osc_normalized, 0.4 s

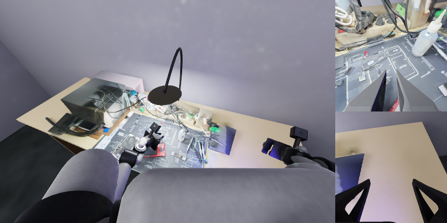R 313 -433 133, 61 -34 -71, -49 -87 -1, 89. L 443 95 36, 63 -60 -49, -69 -72 -1, 20. Base. Camera 63 61 633, 69 0 -72, 0 -100 1

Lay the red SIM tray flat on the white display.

[0.000, 0.000, 0.000, 0.000, 0.000, 0.000, -0.98, 0.303, 0.028, -0.031, -0.025, -0.018, 0.411, 0.54, 0.000, 0.000, 0.000]
